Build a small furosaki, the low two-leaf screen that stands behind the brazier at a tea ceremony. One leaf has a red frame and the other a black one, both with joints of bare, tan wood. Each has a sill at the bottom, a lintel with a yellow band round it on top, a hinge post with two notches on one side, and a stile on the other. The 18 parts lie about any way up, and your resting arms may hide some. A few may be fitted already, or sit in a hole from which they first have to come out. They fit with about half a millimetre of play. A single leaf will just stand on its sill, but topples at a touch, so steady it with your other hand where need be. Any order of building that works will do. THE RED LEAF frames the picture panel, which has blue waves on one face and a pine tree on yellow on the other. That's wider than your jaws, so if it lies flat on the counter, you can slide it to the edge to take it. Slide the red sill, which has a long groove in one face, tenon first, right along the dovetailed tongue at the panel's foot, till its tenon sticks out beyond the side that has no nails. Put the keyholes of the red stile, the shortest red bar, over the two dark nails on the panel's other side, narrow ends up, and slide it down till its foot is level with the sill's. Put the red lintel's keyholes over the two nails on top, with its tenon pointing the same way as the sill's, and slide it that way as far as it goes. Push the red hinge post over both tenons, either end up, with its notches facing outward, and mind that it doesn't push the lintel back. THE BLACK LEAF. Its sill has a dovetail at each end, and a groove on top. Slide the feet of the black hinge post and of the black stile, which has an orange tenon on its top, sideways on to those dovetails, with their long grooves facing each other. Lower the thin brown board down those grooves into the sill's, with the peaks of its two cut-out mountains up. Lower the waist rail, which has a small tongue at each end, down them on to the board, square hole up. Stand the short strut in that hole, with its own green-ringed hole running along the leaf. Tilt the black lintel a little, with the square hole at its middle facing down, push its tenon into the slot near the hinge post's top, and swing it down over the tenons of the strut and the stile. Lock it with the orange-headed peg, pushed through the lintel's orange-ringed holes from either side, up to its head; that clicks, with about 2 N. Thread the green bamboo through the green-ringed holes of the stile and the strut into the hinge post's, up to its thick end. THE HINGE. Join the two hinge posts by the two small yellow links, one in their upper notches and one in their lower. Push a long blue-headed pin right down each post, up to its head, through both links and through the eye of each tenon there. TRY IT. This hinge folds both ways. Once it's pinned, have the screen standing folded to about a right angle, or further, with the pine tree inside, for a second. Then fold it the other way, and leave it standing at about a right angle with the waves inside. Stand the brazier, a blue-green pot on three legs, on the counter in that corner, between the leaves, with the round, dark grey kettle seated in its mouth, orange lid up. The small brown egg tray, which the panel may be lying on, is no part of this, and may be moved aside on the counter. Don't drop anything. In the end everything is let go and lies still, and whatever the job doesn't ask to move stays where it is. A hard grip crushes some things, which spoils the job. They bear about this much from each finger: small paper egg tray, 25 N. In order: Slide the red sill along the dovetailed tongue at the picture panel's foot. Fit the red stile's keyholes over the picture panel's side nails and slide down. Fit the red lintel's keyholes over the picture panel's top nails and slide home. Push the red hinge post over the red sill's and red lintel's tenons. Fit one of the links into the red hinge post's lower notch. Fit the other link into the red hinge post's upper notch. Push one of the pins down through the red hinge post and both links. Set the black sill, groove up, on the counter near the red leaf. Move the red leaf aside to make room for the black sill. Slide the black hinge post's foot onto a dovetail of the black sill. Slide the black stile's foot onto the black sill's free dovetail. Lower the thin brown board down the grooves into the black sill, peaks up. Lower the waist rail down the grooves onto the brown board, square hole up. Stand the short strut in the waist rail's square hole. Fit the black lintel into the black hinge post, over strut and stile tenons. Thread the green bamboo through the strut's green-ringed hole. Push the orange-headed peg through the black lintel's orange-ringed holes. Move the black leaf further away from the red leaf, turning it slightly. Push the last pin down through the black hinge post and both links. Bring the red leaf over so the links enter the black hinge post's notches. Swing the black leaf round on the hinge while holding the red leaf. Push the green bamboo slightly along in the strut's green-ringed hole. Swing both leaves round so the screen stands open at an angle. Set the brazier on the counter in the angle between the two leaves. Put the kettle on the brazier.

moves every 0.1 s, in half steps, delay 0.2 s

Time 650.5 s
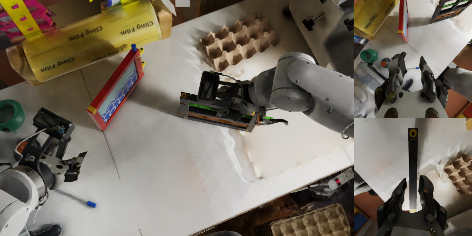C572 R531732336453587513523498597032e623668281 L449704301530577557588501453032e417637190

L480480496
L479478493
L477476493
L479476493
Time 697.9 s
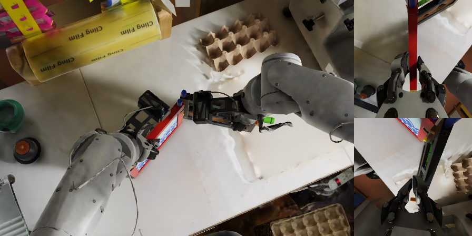C572 R534729325470595503505498600000e611647276 L489732315532586541578501437019e456631227

R504506499
R504504501
R504504501
R504504501
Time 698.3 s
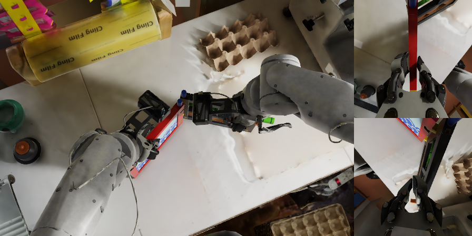C572 R534730325470595503505498600000e611647276 L489732315532586541578501437019e456631227

R504504501
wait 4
R505500507 L501498496
R509500516 L499494494500504498490
R514500519 L501494488500506498490
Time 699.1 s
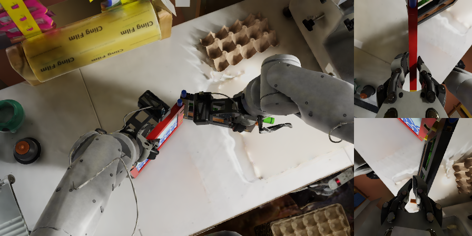C572 R534731325471596503505499600000e611648276 L489732315532586541578501437019e456631227

R517500516 L499496487500506500490
R516500512 L498496489502506500490
R513500513 L498496489502506498490
R511500515 L499496487500506498490
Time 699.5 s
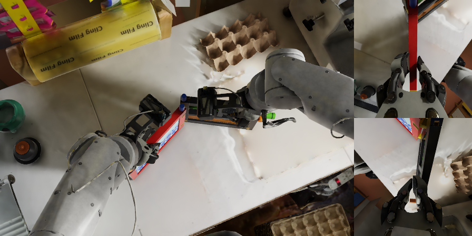C572 R537731328470595503505499600000e612649277 L489732312533586539575501434019e455631226

R511502515 L501496488500506500490
R512502513 L500496490502506500490
R508502508 L499496494
R507500506 L499496494500504498490
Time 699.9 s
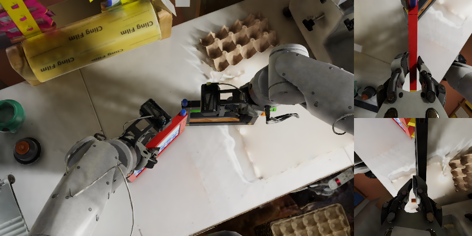C572 R538731331470595503505499600000e612649277 L489732310535586537572501430019e455630225

R505500503 L500496492
R505500505 L500496492500504498490
R505500505 L500496492502506500490
R505502503 L502496492
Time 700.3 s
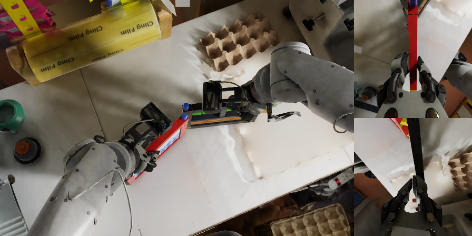C572 R539731332470595503505499600000e612650277 L489732308536586536569501428019e454630224

R505502503 L502496492500504498490
R505502503 L501496494500506498490
R505500505 L501496494
R505500505 L502496492500504498490
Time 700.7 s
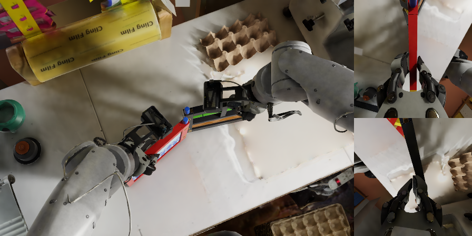C572 R540731332470595503505499600000e612650277 L489732306537586535567501426019e453629223

R505502505 L500496492
R503502505 L500496492502504500490
R503502505 L500496492502506500490
R503502503 L501496496
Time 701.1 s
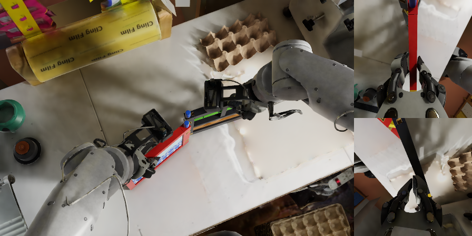C572 R540731332470595503505499600000e612650277 L489732304539586534565501424019e452629223

hold
hold
hold
hold
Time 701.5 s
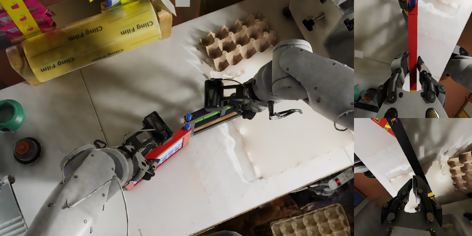C572 R540731333470595503505499600000e612650278 L489732303539586533563501422019e452629222

hold
hold
hold
hold
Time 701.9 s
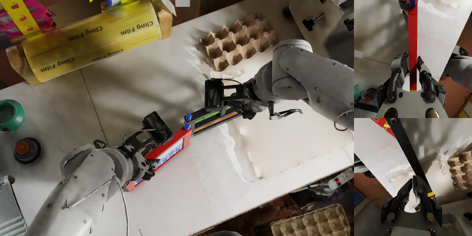C572 R541731333470596503505499600000e612650278 L489732303539586533563501422019e452629222

hold
R497498503 L502500490500506500490
R497498505 L502500480500512500490
R497500503 L501500484500508500490
R491500502 L501500484500506500490
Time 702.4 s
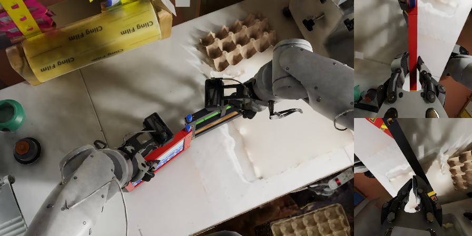C572 R541731333471596503506499600000e612650278 L489732302540586532560501420019e452629221

R487498503 L502500480500510500490
R489498504 L502500482498508500490
R487498503 L501502484498508500490
R483498502 L501502484500508500490
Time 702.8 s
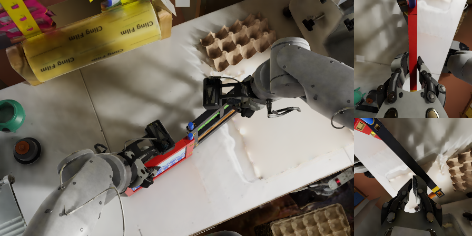C572 R540731334471596503506499600000e611650279 L490732298542586530555501417019e450628220

R484498500 L503502484500508500490
R488498499 L503500488
R488498499 L503500488500506500490
R485500501 L505500487500506500490
